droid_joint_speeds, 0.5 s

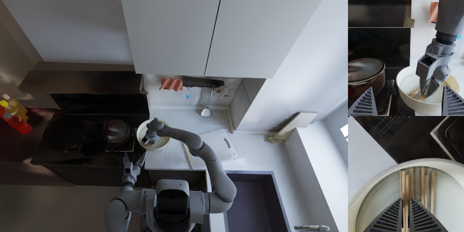R joints 31 11 -108 -52 8 -15 62, 524 176 56, 11 12 -99, 67 72 17, 11. L joints 127 -4 -7 -164 -6 16 -6, 348 255 236, 94 -1 -33, 1 -100 3, 119. Camera -139 9 1412, 57 -1 -82, 2 -100 2

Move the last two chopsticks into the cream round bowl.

[0.00, 0.00, 0.00, 0.00, 0.00, 0.00, 0.00, 0.74, 0.00, 0.00, 0.00, 0.00, 0.00, 0.00, 0.00, 0.01]
